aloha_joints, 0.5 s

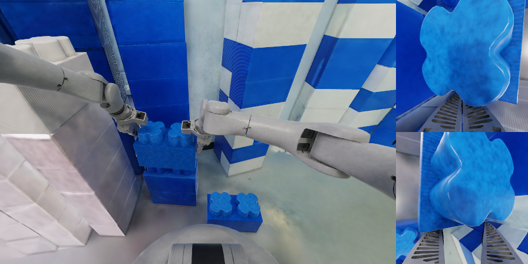R joints 12 -19 -78 -91 -8 -69 44, 652 22 505, 51 13 -85, 86 -9 50, 91. L joints -64 42 148 -82 -37 16 -26, 693 338 529, 46 1 -89, -88 9 -46, 0. Base. Camera 45 26 1052, 78 0 -62, 0 -100 0
[-1.112, 0.730, 2.588, -1.437, -0.638, 0.272, -0.446, 0.00, 0.218, -0.328, -1.364, -1.596, -0.146, -1.207, 0.763, 0.76, 0.000, 0.000, 0.000]

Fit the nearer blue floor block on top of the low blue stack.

[-1.071, 0.738, 2.588, -1.421, -0.631, 0.252, -0.408, 0.00, 0.185, -0.313, -1.370, -1.580, -0.158, -1.198, 0.723, 0.75, 0.000, 0.000, 0.000]
